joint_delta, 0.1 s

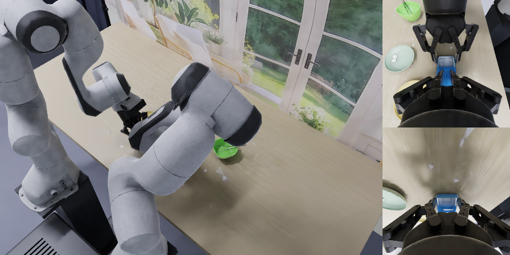R joints -36 36 52 -161 -12 190 65, 322 38 21, 0 51 -86, -100 0 0, 59. L joints -31 6 18 -160 -81 148 108, 320 97 41, 1 -51 -86, -100 0 -1, 20. Camera -221 -588 1122, 50 40 -77, 62 -78 0

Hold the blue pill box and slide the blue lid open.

R497497501497500497500460 L505475512487565515485501
